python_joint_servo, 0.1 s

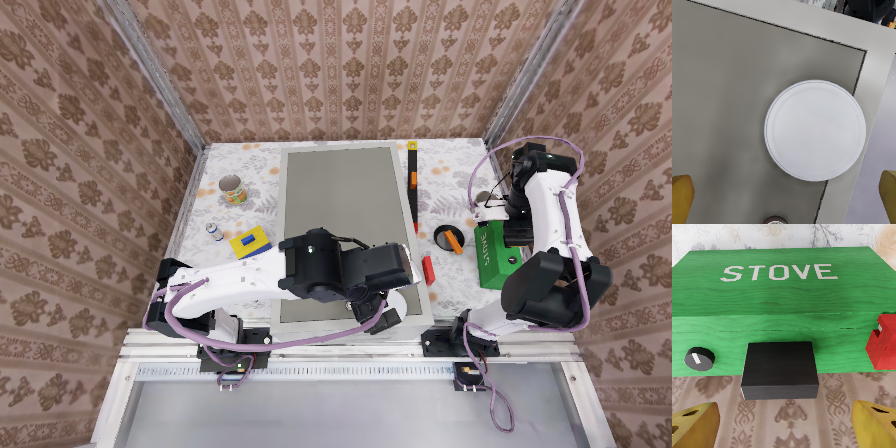R joints -18 89 85 -82 17 -99, 253 -432 187, -3 -30 -95, 99 -13 1, 66. L joints -88 96 112 -80 -7 -13, 59 -63 279, 15 -40 -90, -94 -35 0, 92. Camera -108 3 845, 50 3 -87, 0 -100 -3
right.servo_j([-0.315, 1.548, 1.480, -1.437, 0.298, -1.736])
right.gripper.move(0.066)
left.servo_j([-1.532, 1.678, 1.951, -1.402, -0.122, -0.230])
left.gripper.move(0.092)

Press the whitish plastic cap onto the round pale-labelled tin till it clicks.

left.servo_j([-1.556, 1.746, 2.019, -1.448, -0.109, -0.234])
left.gripper.move(0.093)
